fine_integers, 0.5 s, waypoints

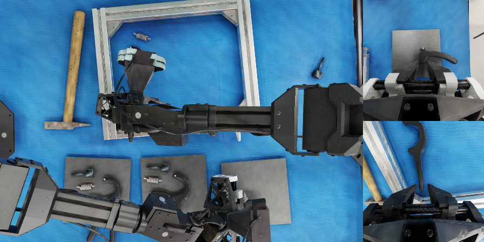R 57 98 15, 15 11 -98, -15 -98 -13, 30. L -168 -143 43, 2 -61 -79, -100 -4 1, 19. Camera 1 -3 836, 2 -1 -100, -2 -100 1
5749,9825,1540,-30024,2450,-2185,3007,-16826,-14341,4317,18910,-18051,6359,1892

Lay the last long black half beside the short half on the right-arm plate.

5843,9881,1561,-29991,2432,-2249,2936,-16735,-13814,2792,19150,-18189,6213,0
